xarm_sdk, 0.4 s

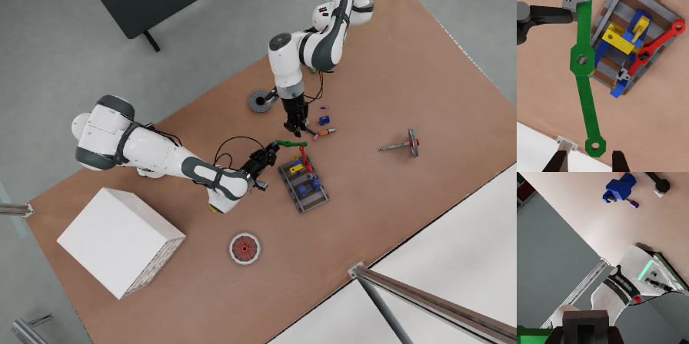R 308 -35 287, -26 93 -26, -65 -37 -66, 30. L 339 57 424, 55 -5 -83, -34 90 -28, 32. Camera 547 -258 1466, -16 9 -98, 56 83 -1
right.set_servo_cartesian([308.1, -35.4, 287.0, -111.6, 44.8, 0.1])
right.set_gripper_position(281)
left.set_servo_cartesian([339.4, 57.1, 423.7, -161.4, 28.6, -150.3])
left.set_gripper_position(305)

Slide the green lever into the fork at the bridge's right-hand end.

right.set_servo_cartesian([318.9, -30.9, 290.6, -109.0, 45.9, 1.2])
right.set_gripper_position(0)
left.set_servo_cartesian([337.3, 51.8, 431.1, -155.5, 21.8, -143.5])
left.set_gripper_position(309)
